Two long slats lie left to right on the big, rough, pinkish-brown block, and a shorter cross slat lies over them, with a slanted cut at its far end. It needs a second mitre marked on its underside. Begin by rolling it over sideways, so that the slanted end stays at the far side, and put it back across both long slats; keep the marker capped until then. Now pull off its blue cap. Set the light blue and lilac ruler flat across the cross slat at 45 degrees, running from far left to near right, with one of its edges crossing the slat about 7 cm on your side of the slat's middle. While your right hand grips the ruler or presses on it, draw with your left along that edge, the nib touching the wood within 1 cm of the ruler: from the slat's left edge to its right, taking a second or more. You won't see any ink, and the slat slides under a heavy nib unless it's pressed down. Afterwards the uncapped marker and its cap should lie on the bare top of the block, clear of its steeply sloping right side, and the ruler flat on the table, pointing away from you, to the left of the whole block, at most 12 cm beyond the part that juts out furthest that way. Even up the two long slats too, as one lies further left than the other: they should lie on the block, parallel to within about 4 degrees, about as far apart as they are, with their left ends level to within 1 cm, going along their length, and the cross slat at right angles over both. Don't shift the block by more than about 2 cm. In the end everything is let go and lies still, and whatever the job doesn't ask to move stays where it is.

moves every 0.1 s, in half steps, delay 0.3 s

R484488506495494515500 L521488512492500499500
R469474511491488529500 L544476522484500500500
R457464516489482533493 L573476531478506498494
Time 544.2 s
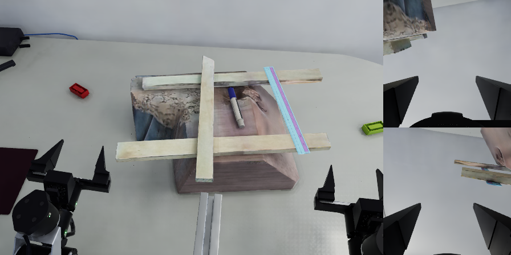C552 R587640333518496598403514518088 L439638347508495600401485508088

R456464518489482533493 L584484536476508498494
R454470519489484533493 L586496538474506500493
R452472519489484531500 L584500538472504503495
R467480511492488519500 L561502526482506502500
R469480511494488521500 L559502527482504502500
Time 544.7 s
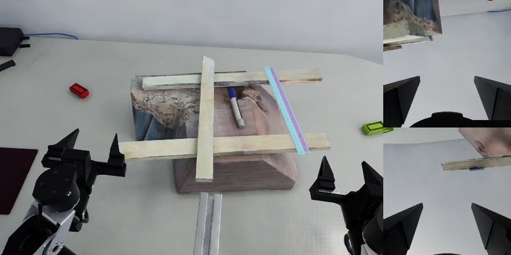C552 R579635336506508599401485507080 L450634354504512599401489506081

R461478514493486529500 L565504530478500500500
R467480511494488519500 L557500525484502502500
R467480513492488519493 L557502527484502502493
R459480514491486529493 L563504532480500498493
R467482511494490521500 L555504525484502500495
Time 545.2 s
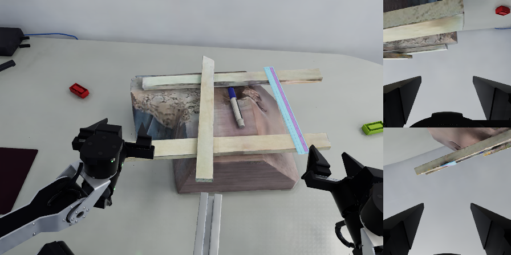C552 R571632339495514599406466500078 L462634361505526596401491507079

R467482513494490521500 L557502527484502502495
R459478516493486529500 L565504530478500500500
R469480511496488518500 L557502525484502500500
R469480513496490520493 L559504527484502500500
R459478514493488529493 L567506530480500498500
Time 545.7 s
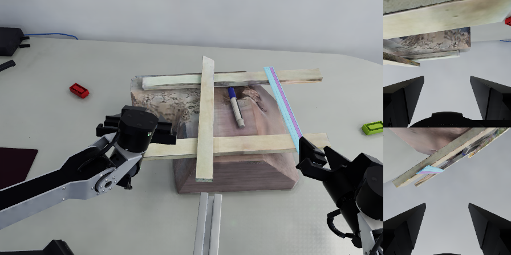C552 R563630342483520596415447495072 L474635367503541591400494506070

R467482511494488521500 L559506525484502498500
R465480513496488520500 L561506526484502498500
R459478516493488529500 L567508530478502498500
R467482513496490520500 L559508525484504498500
R467484513496488520500 L559508527484502498500
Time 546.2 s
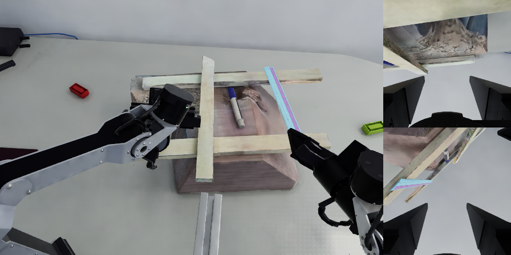C552 R555628345470521593429431492065 L485635374501553585400495504069

R461482514495488527500 L561512526480500498500
R469484513494490521500 L559510525484502498500
R469488511496490518500 L550512519486502497500
R471486511496492518500 L546512516488502497500
R471490509496490516500 L542510516490502499500
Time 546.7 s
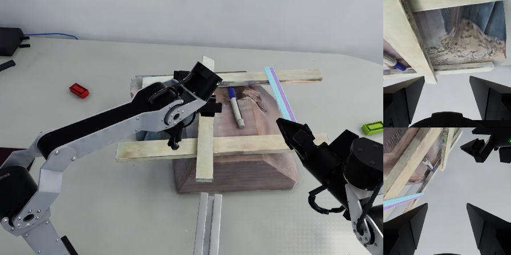C552 R547626348458518589446416492065 L497637380501566575400497504069

R475490508497492514500 L535510511490502499500
R482490506499494510500 L527508507494502497500
R484492504501494506500 L523508506496502496500
R486492503501496506500 L520510504494502499500
R486494503499496508500 L522510504494502499500
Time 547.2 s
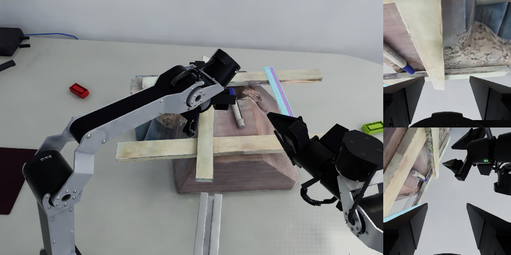C552 R542625351450516585459409493065 L504639384501572569400498503069

R486496503499496508500 L522510504494502499500
R486498503499496508500 L522510504494502499500
R488500501498496504500 L518510502
R492500499 L514508501
R494500499 L510506497
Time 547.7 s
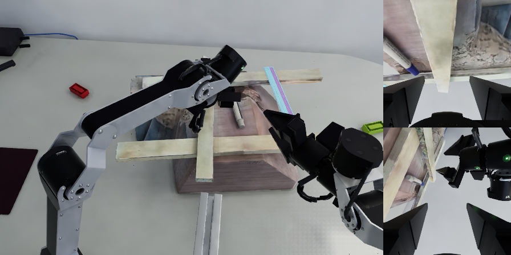C552 R539624352447513584466406493065 L507640385501575566400498503069

R496498496 L510504497
R496498496 L510504497
R496498498 L510504497
R496496498 L508504497
L506502497
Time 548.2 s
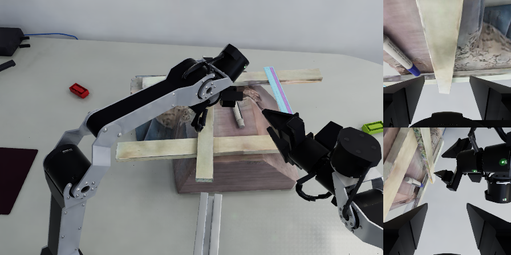C552 R539624352447513584466406493065 L508640386501575566400498503069

hold
hold
hold
hold
hold
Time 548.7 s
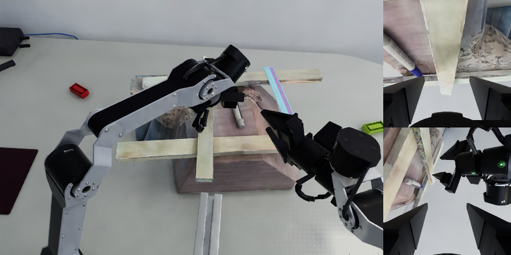C552 R538624352446513583466406493065 L509641385502576565400499504069

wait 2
L501522510498500500494
L500544520500500500494
L498548518500500500490
L491542513498498502492
L493520507498498502460
L492506505500500502460
L494500505500500500460
L494500505500500500464
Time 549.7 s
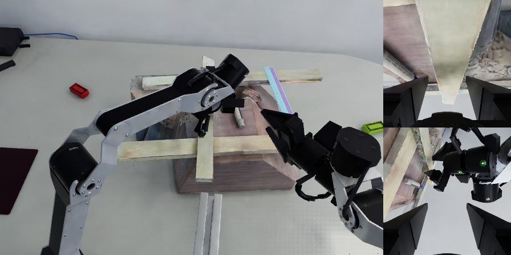C552 R538624352446513583466406493065 L510649388503576565400500504051

L492500505500498502464
L494500505500500502464
L494498505
L494498503
L498470502498500484490
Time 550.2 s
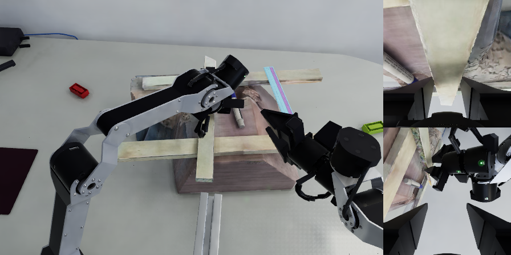C552 R538624352446513583466406493065 L510649388503576565400500504038

L502440500497500468490
L504434500498500460490
L506442501502500460490
L508458501500500460490
L506472497498500462490
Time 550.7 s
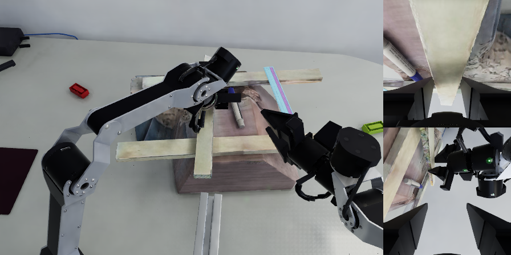C552 R538624352446513583466406493065 L510645388512577562401512505038

L506472499498500462490
L506470499498500460490
L506470499498500460490
L506468499500500460490
L506470497500500462490
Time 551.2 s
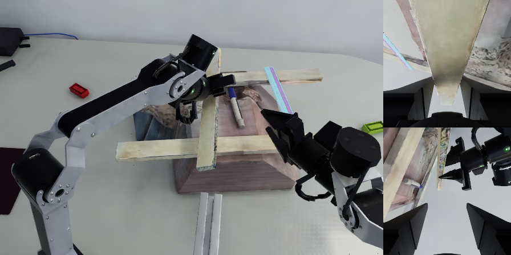C552 R538624352446513583466406493065 L513637388538570560411545505038

L506472497498500462490
L506478497498500462490
L504482500498500462490
R487502513497496508500 L504484498498502462490
R474502527496492518500 L504486498498502462490
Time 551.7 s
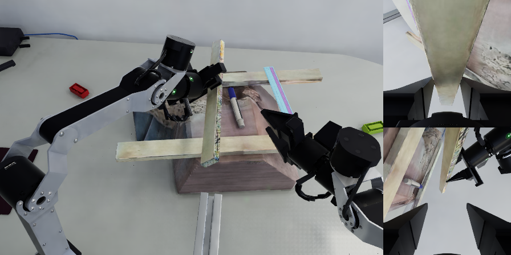C552 R538624352446513583466406493065 L515631388560554559431572503038

R467506537494490519500 L504486498498500462490
R465512537492490519500 L504486498498500462490
R465510537492492519500 L506486497498502462490
R465510537494492519500 L506486497500502462490
R463508538494490519500 L506490497498502462490
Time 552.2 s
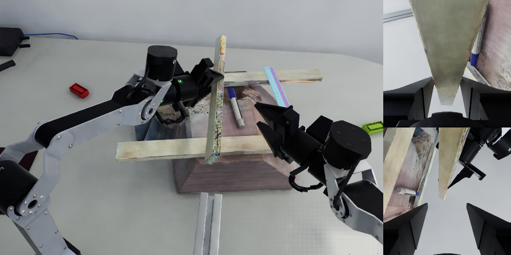C552 R533624356441509580478403494065 L516627388575533558459591500038

R463510538492490519500 L506492495496502462490
R471510531493492515500 L504496498499502470490
R478508524497494510500 L504496498500502478490
R475506529499498506500 L502498498499502488490
R467504533 L502498498
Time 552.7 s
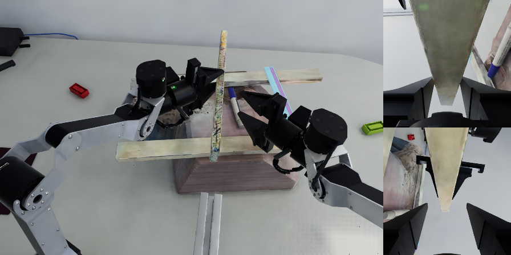C552 R524624365434502575497400500065 L518623388582505557494600499038

R474504527 L502494498
R480502522500498500493 L502492498
R482500522500500500493 L502492498
R482500522 L502492498
R484502518 L502494498
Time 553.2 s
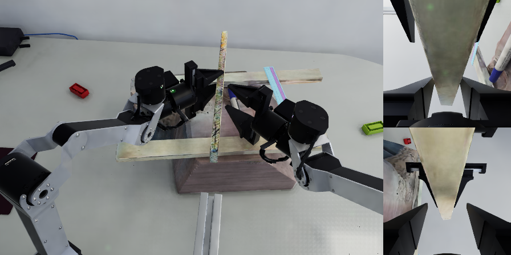C552 R519625371432501574500400501062 L518624388583502556499600498038

R487502513 L502494500
R489502511 L502496500
R489500513
R489502513
R489502511
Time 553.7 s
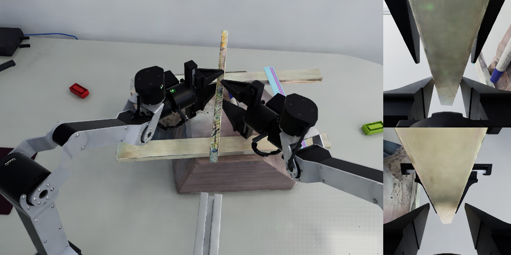C552 R515625374432501574500400501059 L518624387583502556499600498038

R495504507500500500460
R498502504500500500460
R500502504500500500460
R500500502500500500463
R500500502500500500463
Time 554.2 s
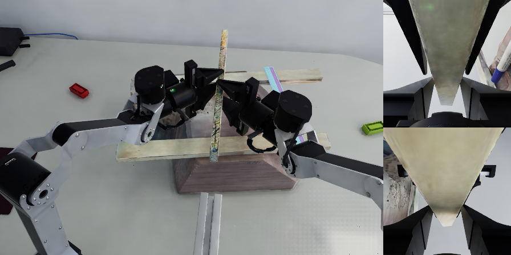C552 R513625376432501574500400501041 L518623388583501556499600498038

R500500502502500500463
hold
hold
hold
hold
L500500500500500500530
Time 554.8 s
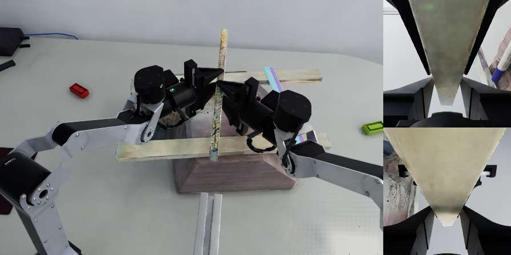C552 R513625377432501574500400501038 L518623388583501556499600498038

L500500498500500500530
L500500498500500502525
R502496500 L500504500500500502507
R502494498
R500494498 L500504500
R500496498 L500504500
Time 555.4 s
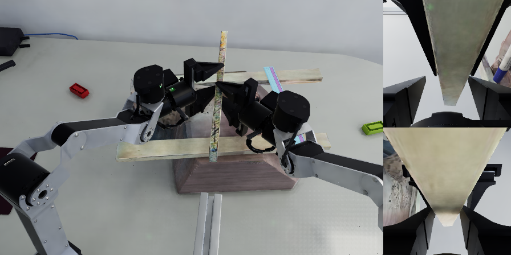C552 R513626377432501573500400501038 L518622388583501556500600499065

R502496500 L474504482498498500500
L451504467494498503500
L440502464494498503500
R496504500498500484490 L439502470482494504500
R492510501499498468490 L443510471470490505500
R492504503499498464490 L447508471465488507500
R488498503499496466490 L447506473465488507500
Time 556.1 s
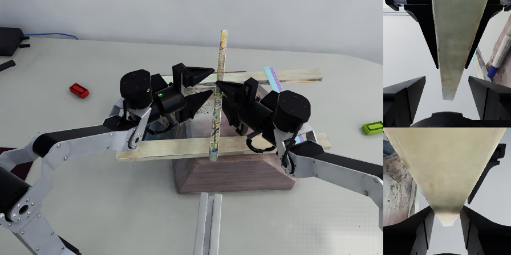C552 R513627377432504573495400501038 L509623381582506557498600493066

R486500503499496466490 L449506475465488507506
R488502503499496464490 L450506477465486507506
R486504503499496464490 L450506477465486507506
R486504503499498464490 L450502479465486507500
R486508503499496464490 L450504481465486507500
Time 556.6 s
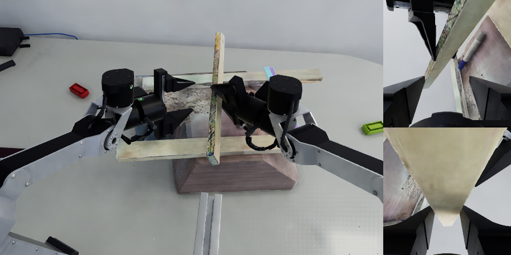C552 R512630377435526571465406502038 L499628374577529557493593463069

R486512503497496464490 L450504481465488507500
R486514505497498464490 L450506479465488507500
R484514506496496462490 L452506479465488507500
R484518504496496462490 L452508479465488507506
R484522504497496464490 L454510478462486506506
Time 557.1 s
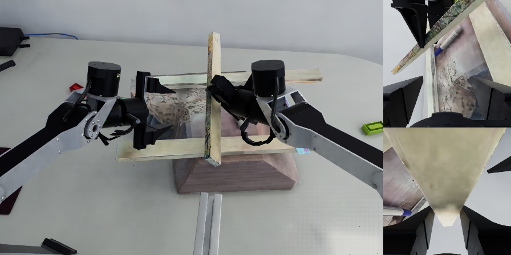C552 R511632378447548570434425500038 L486633367568555549491572431073

R484526504496496462490 L454512480462486506500
R486528503496496462490 L454514480463488508500
R484528504496496462490 L452516481463488510500
R486530503496496462490 L454516478463488508500
R484528504496496462490 L454516478463488508500
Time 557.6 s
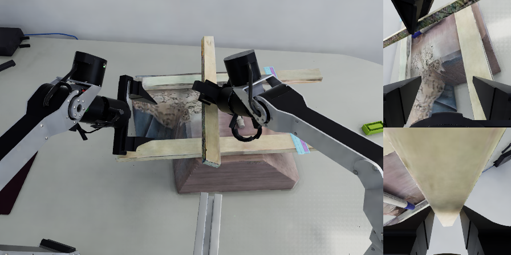C552 R509636378462563568414449499038 L477636361561571536495548413079

R486528501497498464490 L456518482463488508500
R488520501498498476490 L471512491476492504500
R490522501498498480490 L477514494482494504500
R496520502498498478490 L479514490480494504500
R494522499498498480490 L477516490480494506500
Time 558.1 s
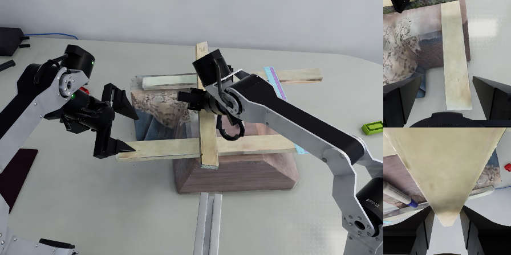C552 R508641379481573566403477497038 L466640354553583516501519402079

R494522499498498482490 L479514494484496506500
R496516498497498488490 L488508499490496503500
R498514500497500492490 L492510501494496501500
R500512500499500492490 L492514499494498503500
R500514498499500490490 L490516499494498503500
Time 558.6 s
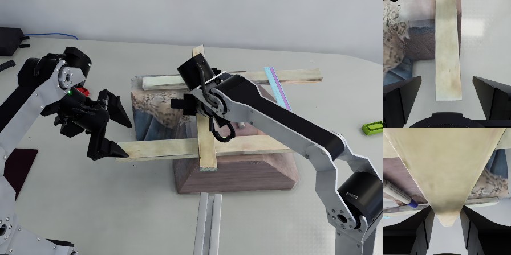C552 R507644379491575566400492495038 L463643352551586506503505400079

R498516496497500488490 L492518497492496503500
R498516498497498490490 L492518497494496503500
R498512498497498494490 L492512499
R500508498 L492508499
R500506498 L494504501
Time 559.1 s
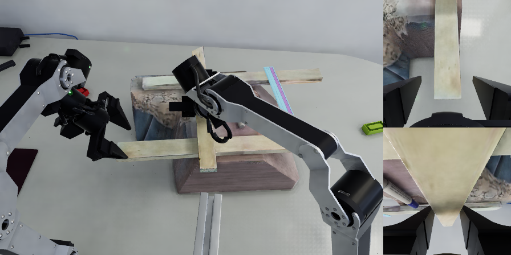C552 R507646380496575565400499495038 L462646351550586503504501400079

R500506498 L494504501
R500506498 L494504501
R500504498 L494504501
L496504500
hold
hold
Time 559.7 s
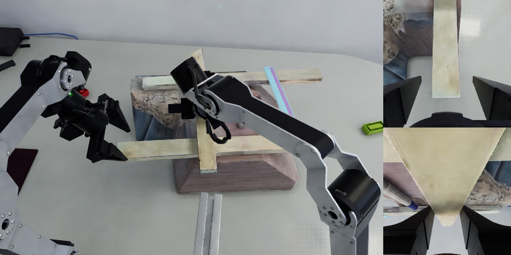C552 R507647380496576565400500495038 L461646351550587503505500400079

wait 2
L500520502
L500542502
L500542498498502500490
L500532496498502500490
L500516498500500500460
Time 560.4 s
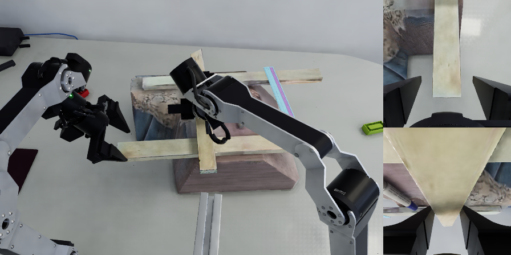C552 R507647379497576565400500495038 L461650352550587503506501400079

L500506498500500500460
L500500500500500500460
L500500500500502500460
L500498500500502500460
L500498502500500500460
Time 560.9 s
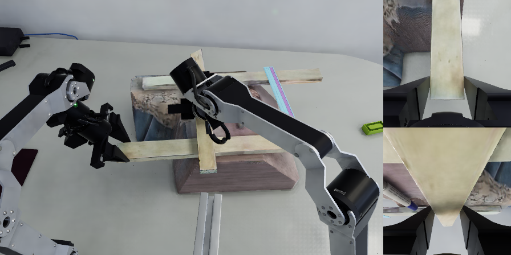C552 R507647379497576565400500495038 L461654351550587502506499400048

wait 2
L516500500
L530500501
L542500500
L546500498
L532500497
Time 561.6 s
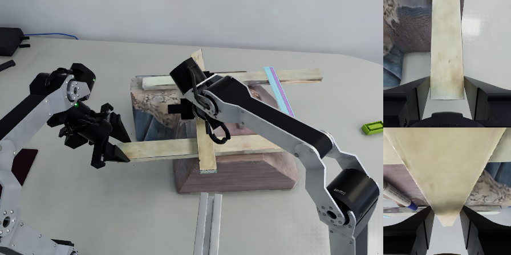C552 R507647379496576565400500495038 L462654351549587502507498400049

L528500497
L530498497
L532498497
L524498496
R500506500 L520500496
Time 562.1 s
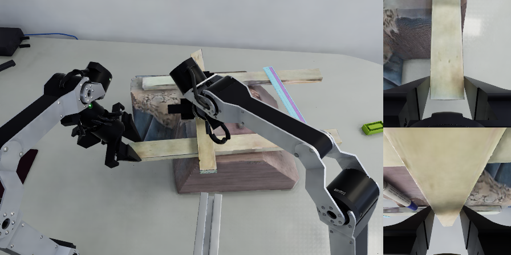C552 R507647379496576565400500495038 L468655352549587502507499400049

R500512500 L520500498
R502520500 L520498498
R502518498 L518498498
R506524495 L512498497
R504524496 L510500497
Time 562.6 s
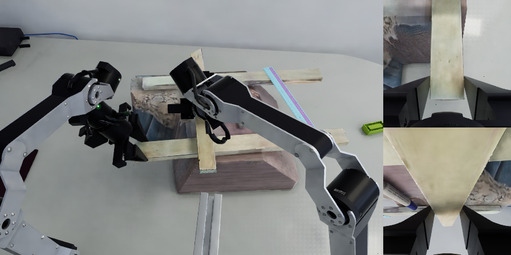C552 R506647380496575566400499495038 L472655352548588502507499400049

R504520496498500498517 L508498497500502498529
R504514498498500498517 L508498497502502498529
R504512498498500498514 L508498497502502498524
R504514496 L506498497500500498506
R504514496 L502498498
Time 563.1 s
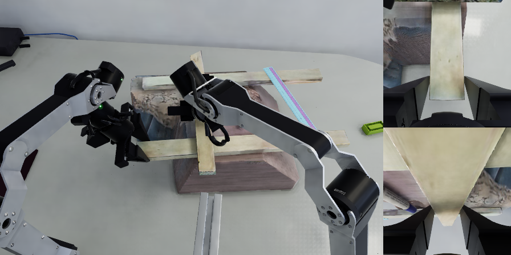C552 R506649380496575566400499495052 L473655352548588503506499400070

R504514496
R504512496
R504510498
R502506498
hold
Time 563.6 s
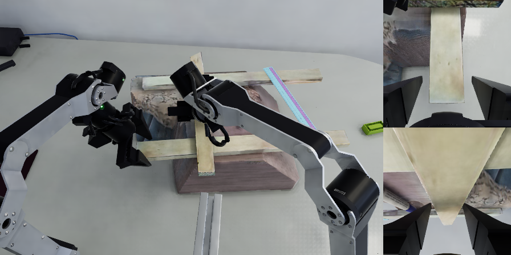C552 R507649380496576565400500495053 L474655352549587502506499400076

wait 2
R504482498 L500470500506504497500
R505464493 L500438500510506497500
R507446493 L501442506523512492500
R504432498504500504500 L501462508533518489500
R513442513507498505500 L494482505533518489495
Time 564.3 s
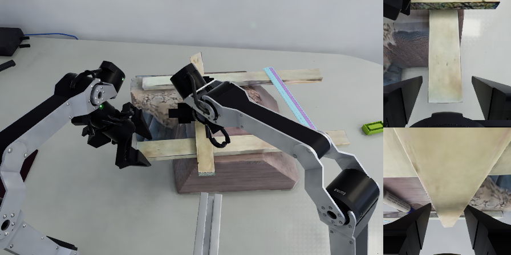C552 R508650378498577563400502495053 L474650351550587502504500400076

R523456528504498504500 L494488505533518491495
R534466537502498502500 L492488505535516493495
R536468541 L494486503535516493500
R534480543502500504496 L492488503535516493500
R534488545 L492490503536516495500
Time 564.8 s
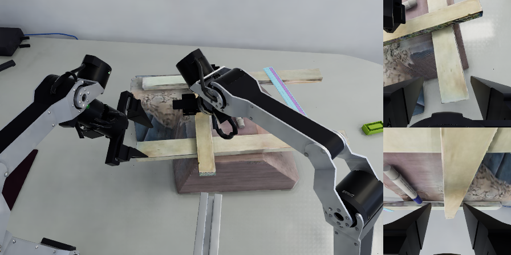C552 R511640381495576564400501492053 L475643353559579517488530405071

R539492549502498502500 L492490503536516495495
R537490551 L492488503536516497495
R535494549 L492490505536514499495
R532500545504498502500 L492488505536514499500
R532504543 L492490505536514499500
